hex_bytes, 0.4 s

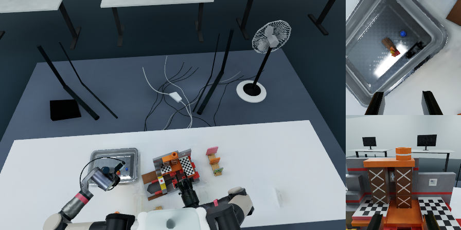R 29 1263 422, -34 1 94, 94 1 34, 47. L -390 1257 414, -3 94 35, 76 25 -61, 46. Camera 1426, -1 82 57, 100 2 0

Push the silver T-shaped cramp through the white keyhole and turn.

695ACB54676272F7EF04A8008008008008008000A1
